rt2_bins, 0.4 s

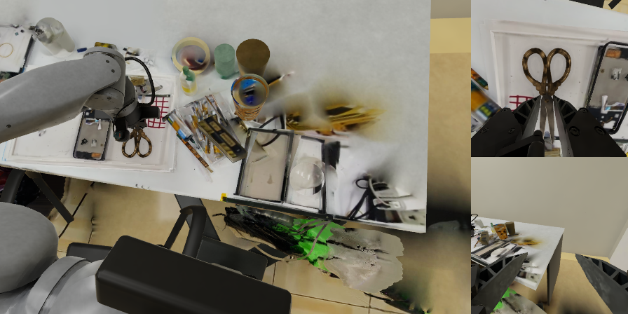R 250 -506 223, 85 45 -27, 47 -88 0, 78. L 316 313 17, 1 0 -100, -33 94 0, 20. Camera 96 -15 864, 25 8 -97, 31 -95 0

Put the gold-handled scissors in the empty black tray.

0 128 128 128 128 128 128 0 124 128 138 122 151 127 255
